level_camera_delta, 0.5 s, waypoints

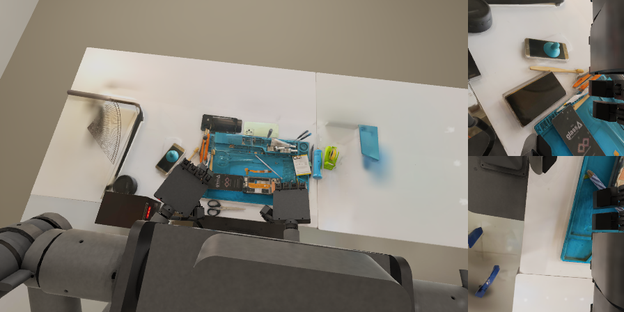R 196 996 79, 19 94 -30, -75 -6 -66, 71, tips -106 -35 153, -140 -108 148, -121 -131 148, -51 -80 42, -35 -101 41. L -152 885 144, -25 96 10, -10 -13 99, 76, tips -107 43 150, -142 125 146, -117 143 148, -47 84 40, -29 104 40. Camera 1035, 0 96 30, 100 0 0

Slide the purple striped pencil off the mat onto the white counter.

R487500493500500500499t500500500i500500500m500500500r500500500l500500500 L500500500500500500499t500500500i500500500r500500500l500500500
